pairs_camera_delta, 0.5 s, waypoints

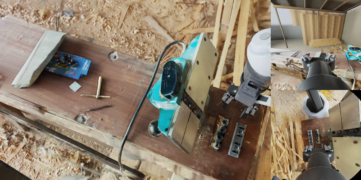R 282 68 929, -3 50 87, -86 -45 23, 46. L -383 68 728, 16 -74 65, 99 15 -7, 90. Camera 941, 0 -44 -90

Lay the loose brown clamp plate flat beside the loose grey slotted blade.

R: position x=+6 y=-14 z=-23 rotation rx=+0.1 ry=+0.0 rz=+0.1 grip=+1
